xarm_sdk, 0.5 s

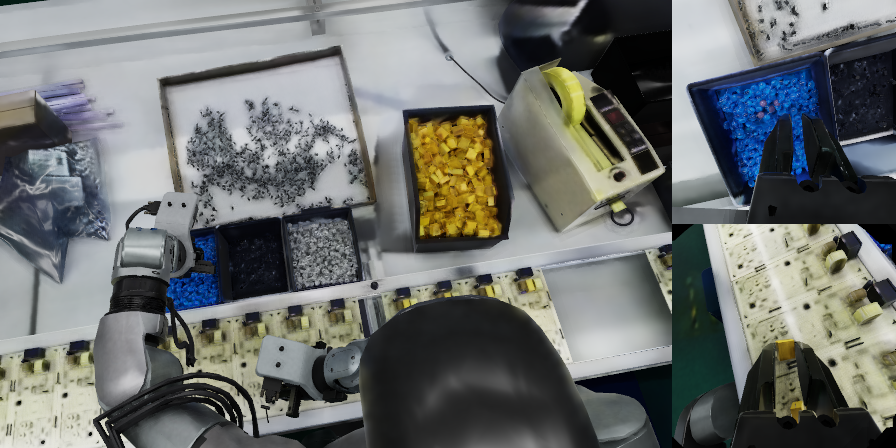R 120 162 81, 3 71 -70, 93 -28 -24, 16. L 328 269 68, 28 -10 -96, -22 -97 4, 10. Camera 64 81 798, 37 -5 -93, -13 -99 0
right.set_servo_cartesian([119.7, 161.6, 81.4, -160.9, -42.1, 60.2])
right.set_gripper_position(165)
left.set_servo_cartesian([328.1, 269.3, 68.2, 177.6, -17.1, -12.2])
left.set_gripper_position(105)

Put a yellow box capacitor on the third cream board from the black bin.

right.set_servo_cartesian([112.1, 165.0, 84.7, -159.0, -43.0, 59.4])
right.set_gripper_position(0)
left.set_servo_cartesian([328.8, 271.1, 68.9, 177.8, -17.2, -12.0])
left.set_gripper_position(103)
